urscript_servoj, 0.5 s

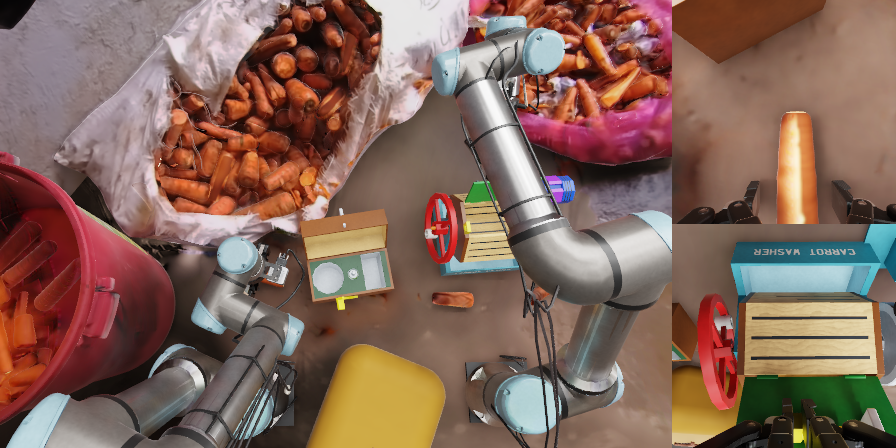R joints -75 -124 -60 -138 99 -172, 490 -253 260, -79 -5 -62, 6 -100 1, 11. L joints 65 -99 151 -141 -90 -96, 305 298 16, 0 0 -100, -95 32 0, 63. Camera 136 112 1256, 24 -1 -97, -2 -100 1
servoj([-1.3022, -2.1577, -1.0405, -2.4110, 1.7356, -3.0057]) # right
rq_move(224) # right
servoj([1.1269, -1.7337, 2.6327, -2.4659, -1.5707, -1.6832]) # left
rq_move(72) # left

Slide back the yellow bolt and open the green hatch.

servoj([-1.3025, -2.1596, -1.0273, -2.4151, 1.7343, -3.0042]) # right
rq_move(109) # right
rq_move(193) # left
